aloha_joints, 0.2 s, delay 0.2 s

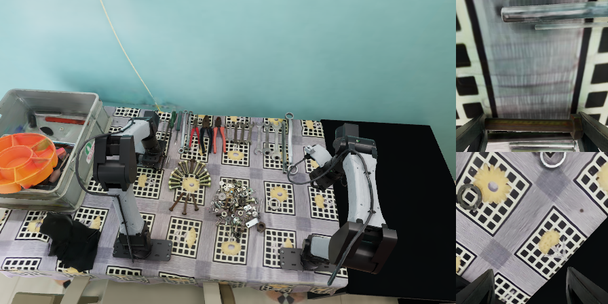R joints -8 75 71 -81 -7 -47, 224 -301 184, 12 11 -99, 63 -78 -1, 57. L joints 3 113 75 -53 0 -83, 350 306 17, -1 -1 -100, 100 -7 -1, 71. Camera -179 -10 977, 53 2 -85, 6 -100 1
[0.048, 1.969, 1.308, -0.920, 0.007, -1.449, 0.73, -0.143, 1.303, 1.239, -1.406, -0.122, -0.813, 0.58]

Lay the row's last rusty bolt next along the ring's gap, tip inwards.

[0.043, 1.939, 1.349, -0.998, 0.002, -1.436, 0.61, -0.143, 1.303, 1.239, -1.406, -0.122, -0.813, 0.59]
